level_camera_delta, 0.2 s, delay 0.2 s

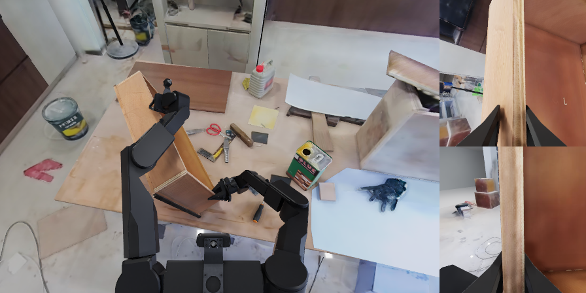R -42 1116 482, -92 1 -40, -40 1 92, 17. L -283 816 767, -76 58 30, 65 69 32, 26. Camera 1278, 0 82 57, 100 -1 0

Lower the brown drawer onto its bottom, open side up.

R500502500500500500483 L502501500499499500474
